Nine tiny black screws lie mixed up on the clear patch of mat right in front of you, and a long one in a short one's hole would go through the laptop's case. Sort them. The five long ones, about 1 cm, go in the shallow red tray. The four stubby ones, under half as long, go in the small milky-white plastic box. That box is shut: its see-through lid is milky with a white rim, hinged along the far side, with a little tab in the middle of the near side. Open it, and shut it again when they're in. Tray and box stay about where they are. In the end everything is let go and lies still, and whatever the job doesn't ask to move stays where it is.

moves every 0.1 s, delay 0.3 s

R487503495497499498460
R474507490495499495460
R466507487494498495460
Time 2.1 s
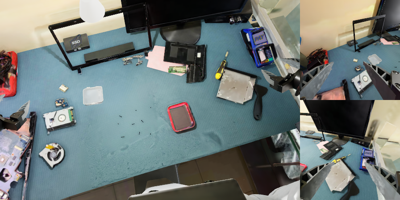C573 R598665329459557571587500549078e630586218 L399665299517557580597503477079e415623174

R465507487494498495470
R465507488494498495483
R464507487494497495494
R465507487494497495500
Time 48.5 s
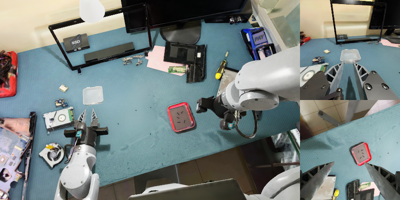C573 R548682291479598497403480515078e589548280 L446698299492541591600500509024e452642167

L502502501
hold
hold
hold
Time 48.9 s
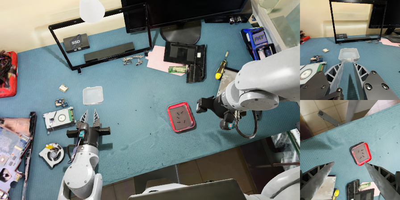C573 R548682291479598497403480516078e589548280 L447699299491541591600500510024e453642168

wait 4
L500503506
L500506510
L500506511
L500504507
L500503506
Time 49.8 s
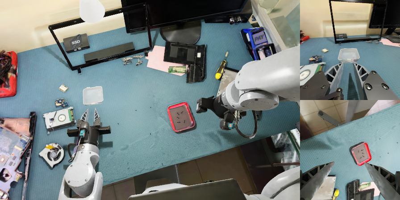C573 R548682291479598497403480516078e589548280 L447700301491541591600500510024e453643169

L500504505
L500503505
L500503505
L500503503
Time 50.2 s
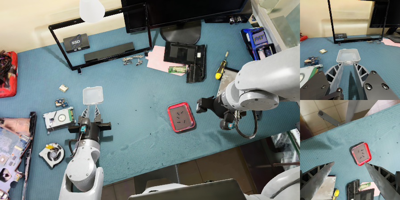C573 R548682291479598497403480516078e589548280 L447701304491541591599500510024e453646172

L500502503
L500502504
L500501504
L501501501500501500492
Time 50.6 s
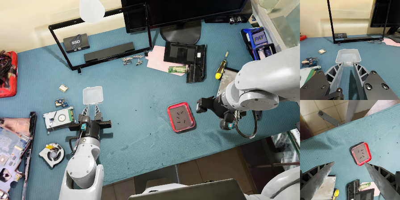C573 R548682291479598497403480516078e589548280 L447702305491541591599500510024e453647173

L501501500500501500492
L500501500500500500487
L500500500500500500488
L500500500500500500491
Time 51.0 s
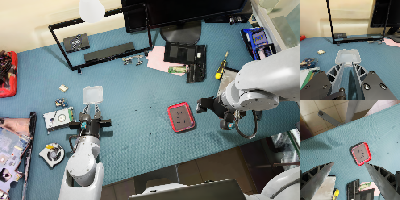C573 R548682291479598497403480516078e589548280 L447702307491541591600500510019e453648174

L500500500500500500492
L500500500500500500495
L500500500500500500495
hold
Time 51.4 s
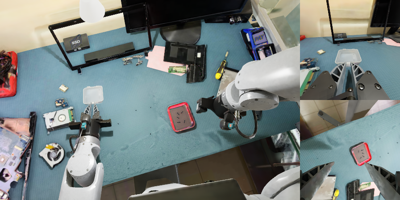C573 R548682291479598497403480516078e589548280 L447703307491541591600500510011e453648175

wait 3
L500495500493500499490
L500490500486500499490
L499487501485501499490
L499486502485500499490
L498487504486500499490
L498487505488500499490
L497489505491500499490
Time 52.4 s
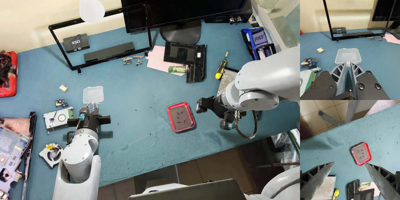C573 R548682291479598497403480516078e589548280 L447700306492558581600500509011e452649177

L498490505493500499490
L498492504494499500490
L498492505495499500490
L500494504496500499490e462496513
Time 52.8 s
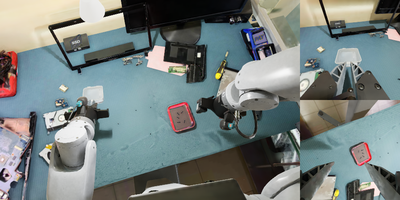C573 R548682291479598497403480516078e589548280 L447697307494572569600500509010e450653184

L498494503496502501490
L497495502496502502490
L498495502496501502490
L499496502495501501490e467490518
